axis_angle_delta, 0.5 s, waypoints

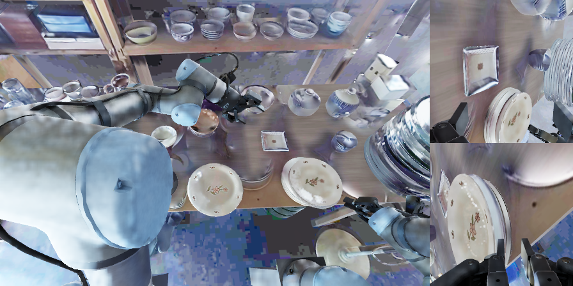R 242 -506 51, 62 49 -62, -45 -42 -79, 20. L 547 -186 176, -9 -79 -61, -2 -61 80, 87. Camera 75 3 753, 52 -5 -85, -5 -100 3

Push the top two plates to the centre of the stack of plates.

right position: 1.6 -1.2 -0.7; rotation: -0.66 0.68 0.33 29.5; gripper: 0.2
left position: 0.0 0.0 0.0; gripper: 8.7
